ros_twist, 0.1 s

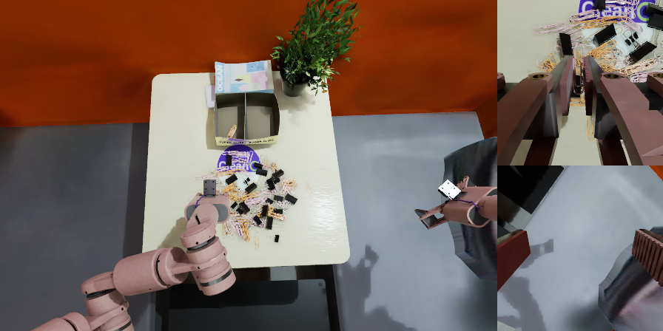R 394 -438 127, 30 2 -95, 60 -78 17, 81. L 433 85 90, 43 -1 -90, 0 -100 1, 9. Camera 207 23 943, 33 -3 -94, -3 -100 2

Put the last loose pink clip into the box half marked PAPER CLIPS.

right_twist: {linear: {x: 0.000, y: 0.000, z: 0.000}, angular: {x: 0.00, y: 0.00, z: 0.00}}
right_gripper: {position: 0.081}
left_twist: {linear: {x: 0.217, y: -0.018, z: 0.055}, angular: {x: -0.03, y: -0.10, z: -0.30}}
left_gripper: {position: 0.007}
